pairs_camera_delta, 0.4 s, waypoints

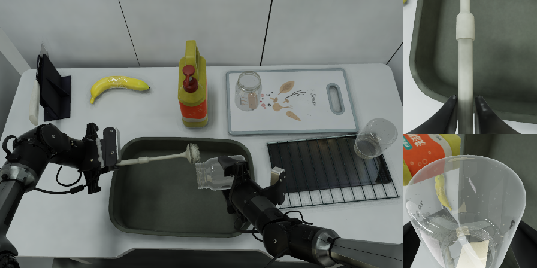R 54 95 772, -44 -40 81, 10 87 48, 76. L -206 70 794, 37 24 90, 12 94 -31, 15. Camera 869, -5 -46 -89

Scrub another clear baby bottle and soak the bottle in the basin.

R: position x=+0 y=+0 z=+0 rotation rx=+0.1 ry=+0.0 rz=+0.1 grip=-21 | L: position x=-28 y=+32 z=-10 rotation rx=+0.1 ry=+0.0 rz=+0.5 grip=-15
